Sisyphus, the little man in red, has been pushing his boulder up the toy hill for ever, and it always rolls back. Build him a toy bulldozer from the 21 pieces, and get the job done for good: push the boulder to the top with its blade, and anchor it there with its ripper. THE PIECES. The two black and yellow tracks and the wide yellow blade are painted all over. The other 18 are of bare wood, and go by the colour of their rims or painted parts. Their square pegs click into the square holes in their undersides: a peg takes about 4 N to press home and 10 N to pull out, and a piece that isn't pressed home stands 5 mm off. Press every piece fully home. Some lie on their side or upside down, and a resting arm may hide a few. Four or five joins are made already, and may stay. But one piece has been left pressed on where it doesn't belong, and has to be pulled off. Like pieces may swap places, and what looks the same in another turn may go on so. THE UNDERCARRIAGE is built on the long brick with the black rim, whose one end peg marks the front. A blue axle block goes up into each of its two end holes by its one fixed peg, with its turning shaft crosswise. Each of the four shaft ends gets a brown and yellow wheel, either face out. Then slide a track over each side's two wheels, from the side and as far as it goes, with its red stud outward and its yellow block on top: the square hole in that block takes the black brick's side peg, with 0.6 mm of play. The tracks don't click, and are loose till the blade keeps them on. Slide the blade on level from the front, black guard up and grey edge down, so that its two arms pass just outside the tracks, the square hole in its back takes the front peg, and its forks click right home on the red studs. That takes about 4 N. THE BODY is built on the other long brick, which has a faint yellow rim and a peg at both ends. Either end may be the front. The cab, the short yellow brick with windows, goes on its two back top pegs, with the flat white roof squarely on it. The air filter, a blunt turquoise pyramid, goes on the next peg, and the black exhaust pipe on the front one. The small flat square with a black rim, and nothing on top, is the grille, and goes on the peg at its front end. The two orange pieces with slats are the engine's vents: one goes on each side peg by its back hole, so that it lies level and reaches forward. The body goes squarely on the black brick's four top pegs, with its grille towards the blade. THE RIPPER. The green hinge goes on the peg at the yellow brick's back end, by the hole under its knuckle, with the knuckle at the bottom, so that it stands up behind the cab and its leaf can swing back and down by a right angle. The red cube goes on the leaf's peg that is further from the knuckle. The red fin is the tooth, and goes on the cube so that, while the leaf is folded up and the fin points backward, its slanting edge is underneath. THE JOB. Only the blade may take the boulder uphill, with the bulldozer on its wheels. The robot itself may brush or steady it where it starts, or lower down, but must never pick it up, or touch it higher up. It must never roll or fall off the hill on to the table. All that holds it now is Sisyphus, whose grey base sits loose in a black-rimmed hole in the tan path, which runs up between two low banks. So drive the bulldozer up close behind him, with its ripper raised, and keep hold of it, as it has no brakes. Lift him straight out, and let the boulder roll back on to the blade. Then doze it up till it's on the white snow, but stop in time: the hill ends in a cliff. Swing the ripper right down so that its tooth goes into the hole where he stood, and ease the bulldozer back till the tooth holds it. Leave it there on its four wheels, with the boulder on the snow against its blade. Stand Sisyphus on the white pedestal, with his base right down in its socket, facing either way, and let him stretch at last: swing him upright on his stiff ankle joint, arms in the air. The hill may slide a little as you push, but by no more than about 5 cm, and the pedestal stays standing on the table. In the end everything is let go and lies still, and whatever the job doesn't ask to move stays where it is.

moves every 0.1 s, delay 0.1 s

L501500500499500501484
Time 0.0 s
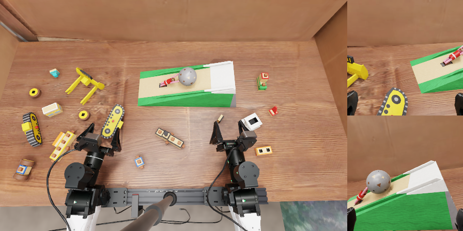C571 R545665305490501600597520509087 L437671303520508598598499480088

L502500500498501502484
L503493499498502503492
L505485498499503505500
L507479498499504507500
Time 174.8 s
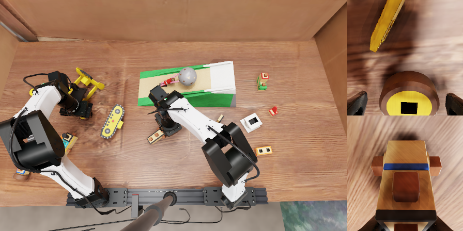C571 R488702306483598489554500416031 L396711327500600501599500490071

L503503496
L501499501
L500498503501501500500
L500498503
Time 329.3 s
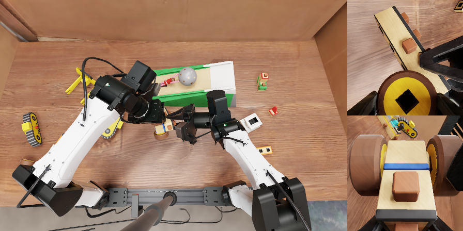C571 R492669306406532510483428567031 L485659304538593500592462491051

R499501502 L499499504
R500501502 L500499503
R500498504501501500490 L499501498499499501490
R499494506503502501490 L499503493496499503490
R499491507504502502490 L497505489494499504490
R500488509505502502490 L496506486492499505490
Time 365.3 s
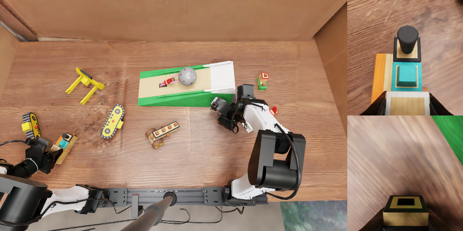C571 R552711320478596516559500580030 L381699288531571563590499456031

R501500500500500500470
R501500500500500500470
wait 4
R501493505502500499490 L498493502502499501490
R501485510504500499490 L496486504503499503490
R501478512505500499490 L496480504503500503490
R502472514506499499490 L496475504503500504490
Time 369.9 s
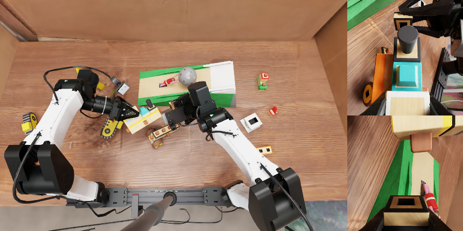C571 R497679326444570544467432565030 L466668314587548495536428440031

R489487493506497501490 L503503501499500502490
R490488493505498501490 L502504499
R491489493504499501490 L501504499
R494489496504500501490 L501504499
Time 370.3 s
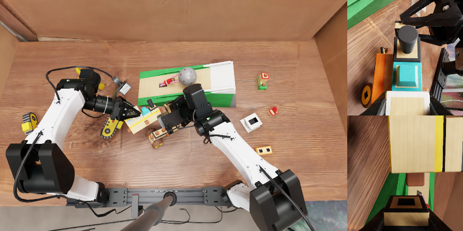C571 R493678323441568543464430561030 L467668314587548494536428441031

R496490497503501501490 L501504499
R498493498 L501504498
R498496499501502500490 L501504498
R499498500 L501504498
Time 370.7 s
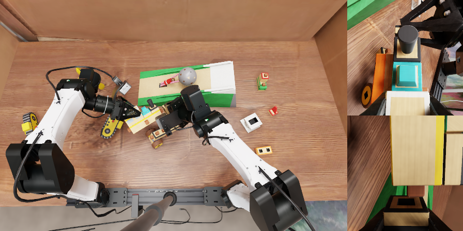C571 R492678322441568543463429560030 L467668314587548494536427441031

R499496500 L501504498
R500496500 L501504498
R499496500 L500504498
R499496500 L500503498
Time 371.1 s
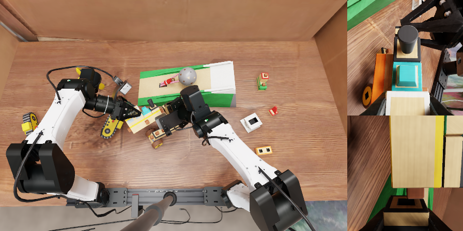C571 R492678322441568544463430561030 L467669314587549494536428441031

R499496500 L499503498
R499496500 L500502498
R499496500 L500502498
R500496500 L500502498
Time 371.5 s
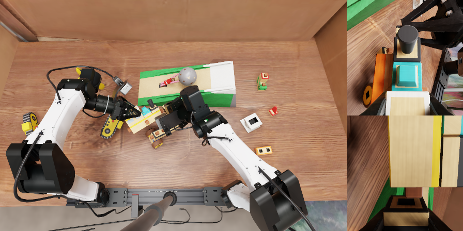C571 R491678322442568544463430561030 L467669314587549494537428441031

R500496500 L500502498
R500496500 L500502498
R500496500 L500502498
R500496500 L500502498
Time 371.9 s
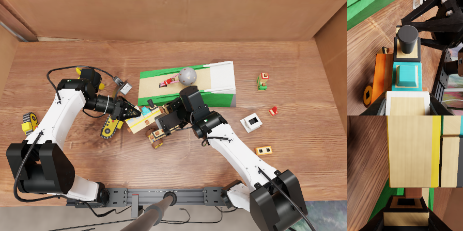C571 R491678322442568544464430561030 L467669314587549494537428441031

R500496500
R500496500
R500496500
R500496500
R500497500
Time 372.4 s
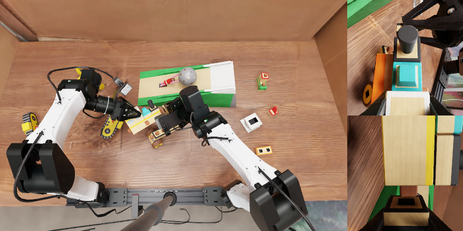C571 R491678322442568544464430561030 L467670314587550494537428441031

R500497500
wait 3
R498501500499498500490
R495502500499497500490
R495502500499497500490
R495502499499497500490
R495502499499497500490
R495501499499497500490
R495501500
R495501500
R496501500
R496501500
R496501500
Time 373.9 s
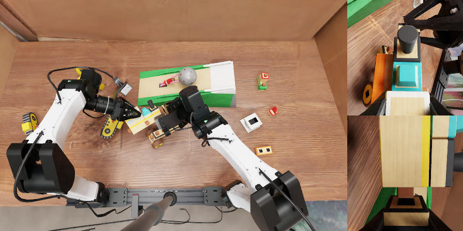C571 R491677322441568545464429560030 L467670314587550494537428441031

R496501500
R496501500
R496501501
R496500501
R497498502
R497496502
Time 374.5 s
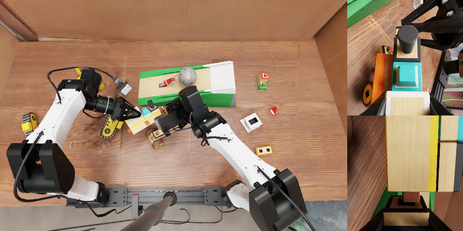C571 R490678322441569543463430561030 L467670314587550494537428441031

R498496503
R498496503
R498495503
R497495504501500501490
R497494504
R496494504502500502490
R496494504
R496494503501499502490 L499501500
R496495503 L500500501
R496495503 L500499501
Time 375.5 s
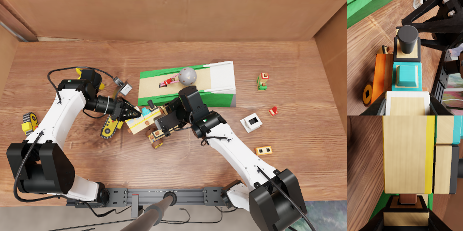C571 R490678322440568542463429560030 L467670314587550494537428441031

R496494504502499502490 L501498500500500499490
R496494504502499502490 L501497500500501498490
R495493504502499503490 L501498501
R495493504502499503490 L500498502501500499490
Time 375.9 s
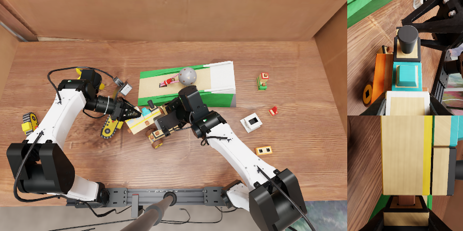C571 R490678322440568542463429560030 L467670314587550494537428441031

R496494503502499503490 L501498503
R496494502501499502490 L501498502
R497495502 L501498502
R497495502 L501498502
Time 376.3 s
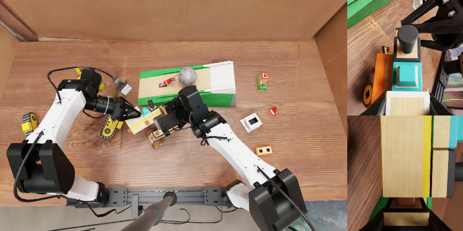C571 R489677322439567542463429560030 L467669314587549494537428441031

R497494503 L501498502
R496494504502499502490 L501498502
R497494504502499502490 L501498502
R497494504 L501498502
R497494504 L501498502
R497494504 L500498501
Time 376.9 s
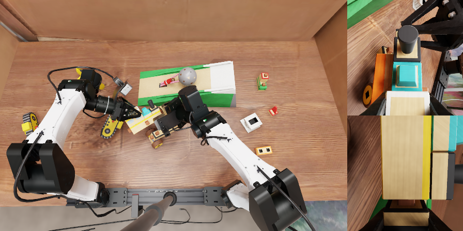C571 R489677321438567541463429560030 L467669314587549494537428441031

R498494504 L500498501
R498494504 L500498502
R498495504 L500498502
R498495504 L500499502
R498495504 L500499502
R498495504 L500498502
R498495504 L500499502
R498495504 L500498502
R498495504 L500499502
R498495504 L500499502
R498495504 L500498502
R499495503 L500498502
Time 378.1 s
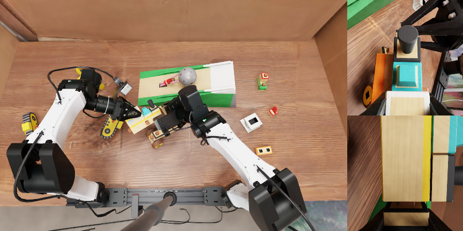C571 R489677322438567541463429559030 L467669314587549494537428441031

R499495503 L500498502
R499495503 L500498502
R496495499501499502490 L501497503502500498490
R493495496500498502490 L502496504502500497490
R491495493499497502490 L503494504503500496490
R488495489498495503490 L504493504503501496490
R485494486498494503490 L505492505504501495490
R482495483497493504490 L506491506504501495490
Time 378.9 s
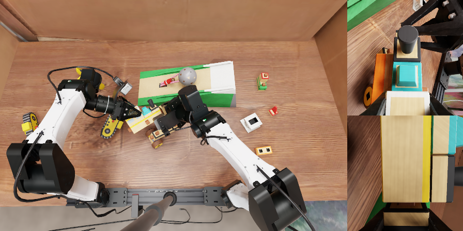C571 R488677322438566542463428559030 L467669315587549495537428440031

R480495480496492504490 L507490506505501494490
R479495477495491505490 L507488507506501493490
R477495474494490506490 L508487507506501493490
R474495470493488507490 L509486508506501492490
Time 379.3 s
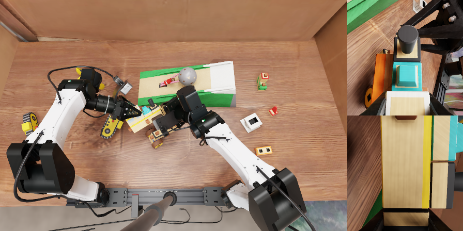C571 R488677322439567543462428558030 L468669315587549495536429440031

R472495466491487509490 L510485508507501491490
R469495463489485512490 L510483508508502491490
R469495462490487510490 L510484507507502491490
R469495461491488509490 L509484507507502491490
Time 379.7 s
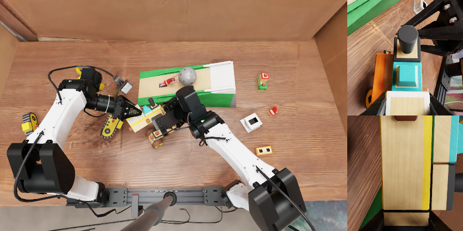C571 R488677323441567545462428558030 L468669316587549496537429439031

R469495461492486507490 L509484507507502491490
R469494461492483506490 L510483506507502490490
R469494461491481509490 L510483506507502490490
R469494462490479511490 L510483506507502490490
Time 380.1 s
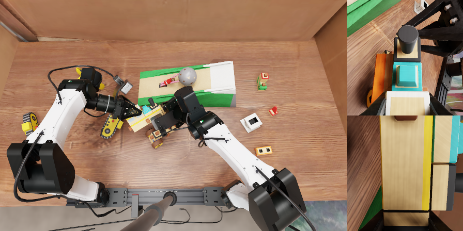C571 R488677323442568546462428558030 L468669316587549496537430439031

R468495461490481511490 L510483506506502490490
R468495461490483511490 L510484506506502491490
R475497468492487509490 L505491501502501495490
R480498473493490507490 L501496496499501498490
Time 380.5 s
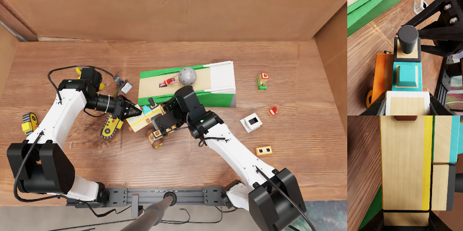C571 R488677323442568545462428558030 L468669316587549496537430439031

R481498474493491506490 L500498495498501499490
R485499479494493505490 L500499496498501500490
R489499484495495504490 L500499497
R492499487497497503490 L500500497499500500490
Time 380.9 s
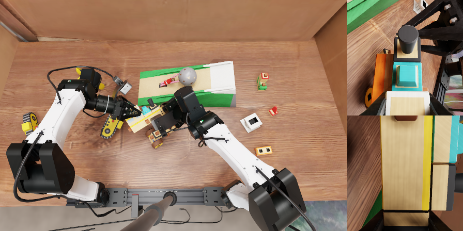C571 R488677322441568544462429559030 L467669315587549495537429440031

R494500490498498502490 L500500497
R495500491498498502490 L500501497
R497500493498499501490 L500501497
R499501495499500501490 L500501497
R501501497499501500490 L500501497
R502501498499502500490 L500501497
R502501498 L500501497
R502501498 L500501497
R501501498 L500501497
R502501498 L500501497
R502501498 L500501498
R502501498 L500501498
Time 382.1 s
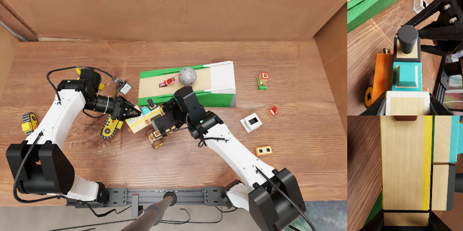C571 R487677322441568544462429559030 L467669315587549495537429440031

R502501498
R502501498
R502501498
R502501498
R502501499
R502501499
R502500499
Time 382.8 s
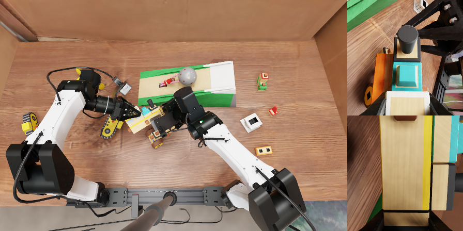C571 R487677321441568544462429559030 L467669315587549495537429441031

R502500499
R502500500500501500514
R502500500500501500513
R502500500500501500511
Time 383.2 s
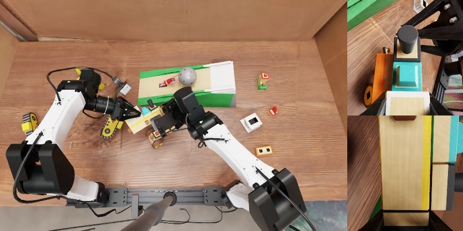C571 R487677321441568544463429560036 L467670314587549495537428441031

R503501499 L500499503
R503501499 L500499503
R503501499 L500499502
R503501499 L500499502
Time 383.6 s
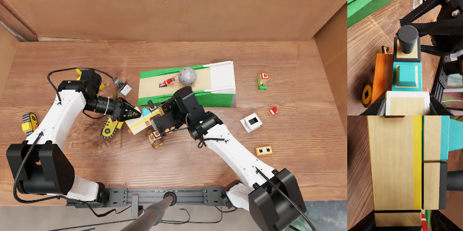C571 R487677322441568544464429561042 L467670314587549494537428442031

R503501499 L500499503
R503501499 L500499502
R503502499 L500499502
R502502499 L500499503
R502503499 L499500502
R502503499 L499500502
R502503499 L500500502
R502503499 L499500503
R502503499 L499500502
R502503499 L499500502
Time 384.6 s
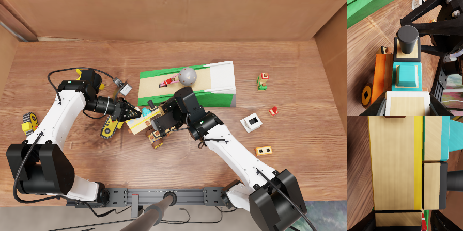C571 R487676322441567545464429560042 L467669314587548494536428441031

R501503499 L499500503
R501502499 L499500503
R502497498500500500500 L499500503
R504492497501500500500 L499500503
R506489496 L499500503
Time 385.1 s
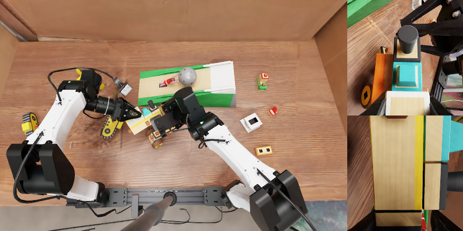C571 R488676321441567545463428559042 L468669314587548494536428441031

R507487495502500501500 L498500503
R507487494 L498501502
R509486494 L498501503
R510486494 L498502503
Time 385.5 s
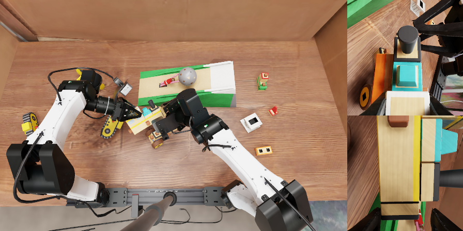C571 R490672319441567546463427558042 L468669314588547494535427441031

R510487495 L497502503
R507487497500500502500 L497502502
R505487498 L498501503
R503488499500499502500 L498501503
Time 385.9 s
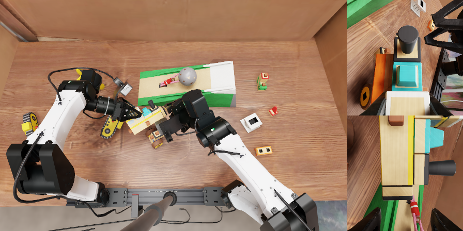C571 R493668317441566547463427557042 L468669314588548494536427441031

R501487501 L498501503
R499492502 L498501503
R498496503499499502500 L498501503
R499500503498499501500 L498501502
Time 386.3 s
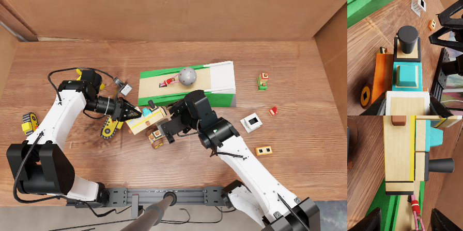C571 R494667316441566547463427557042 L468669314587548494536427441031

R499502502 L499500502
R499505502497500500500 L499500502
R499506502497500500500
R499506502497500500500
R499506502497500500500
R499506502497500500500 L499499502
R499506502497500500500
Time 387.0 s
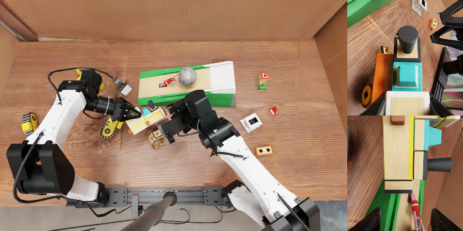C571 R494668316441566546463427557042 L468670314587549494536428441031

R499504502
R499501501
L499499502
R499498501
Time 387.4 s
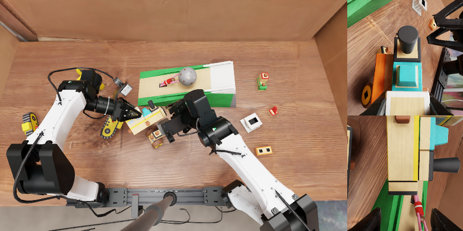C571 R494669316441567545463428559042 L468670314587549494536428441031

R499498501
R499498501
R499498501
R499498501
R499497501
R500497502
R500497502
R499497502
R499496501
R499496501
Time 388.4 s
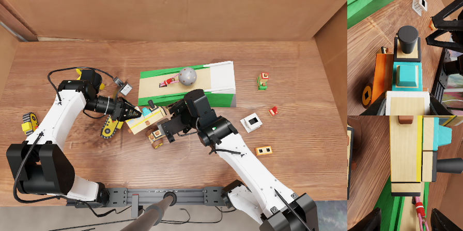C571 R494670316441568544463429559042 L468669314587549494536428441031

R499496501
R501491505501502501529 L497492502501498499490
R503486509500504502529 L494483505503497497490
R508486512499507503514 L485482507504494497490
R513488514497510503500 L477483508504491497490
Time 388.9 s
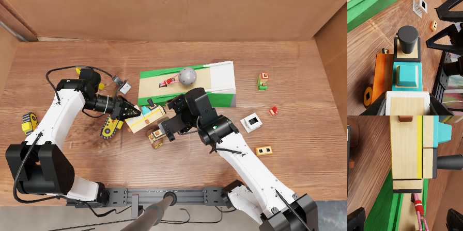C571 R495668317442567545464429560070 L467668315587549496537429441031

R519493513494513502500 L476486506503491497490
R522493514493515503500 L478486504504492498490
R526494515492517503500 L483493501503494499490
R530494515491519503500 L486499500502496501490
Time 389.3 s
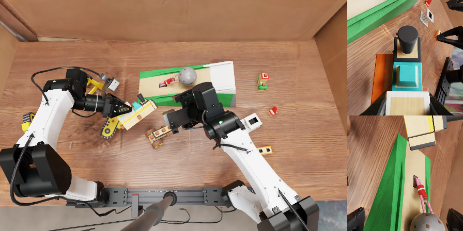C571 R502666321447570548474433569071 L459667318587548505543428445031

R531494514491520503500 L492503498500498501490
R531493514492520503500 L496505497499499500490
R532494512492521503500 L498504496
R533495512492521503500 L498504496
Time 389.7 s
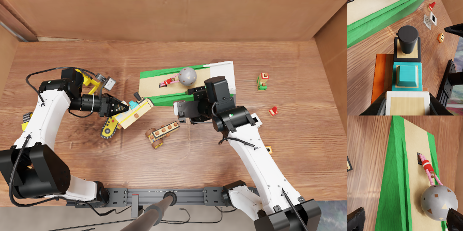C571 R512666324455574550492441580071 L456667319587549507545429446031

R534494510492522503500 L498504496
R534494509492522503500 L498504496
R534494507493522503500 L498504496
R534494507493522503500 L498504496
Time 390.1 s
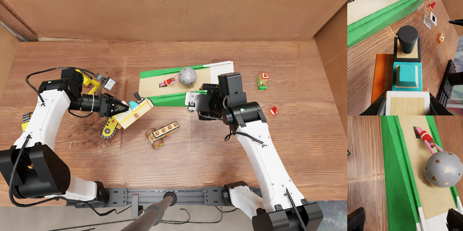C571 R523665326463578550512450586071 L456667319587549508545429446031

R534494505493522503500 L499504496
R534494504493522503500 L500504495
R533493503493522503500 L501502496
R533493504493522503500 L501501497
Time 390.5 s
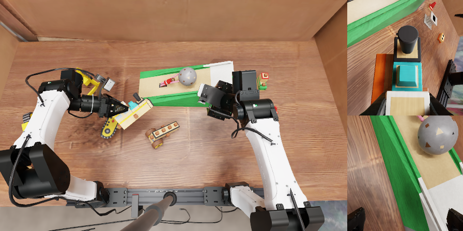C571 R534664326471582550533460585071 L456667319587549508545428447031

R532493515494522504500 L500501497
R532494525494522503500 L500501497
R531497532494521503500 L501501497
R531499533494520503500 L501501497
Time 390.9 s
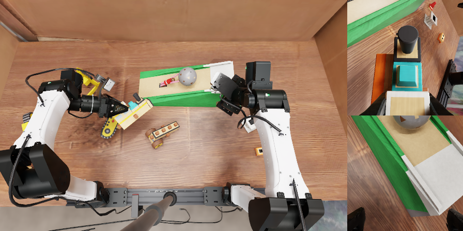C571 R544662331478585548554469579071 L456667319587549508545429446031

R525499525495516502500 L501501497
R525501525496516502500 L501501497
R527502527496516501500 L501501497
R525503524496515501500 L501501497
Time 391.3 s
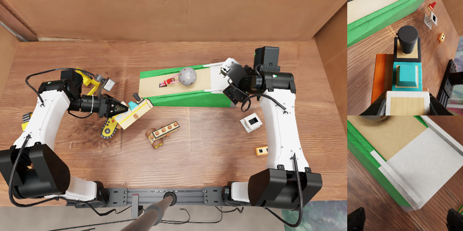C571 R553663340483587546568476570071 L456667319587549508545428447031

R528506523495515501500 L501500498
R530507524495516501500
R528505522497515501500
R530509521496516501500
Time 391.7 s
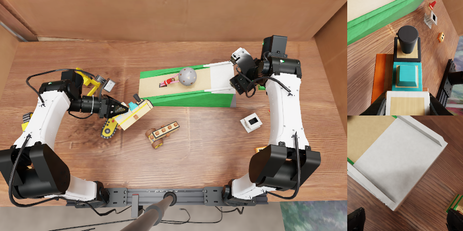C571 R561665348487589543578482560071 L456668318587549507545428447031

R532510521495516501500
R530510520496515501500
R532514518496515501500
R533515517496516501500
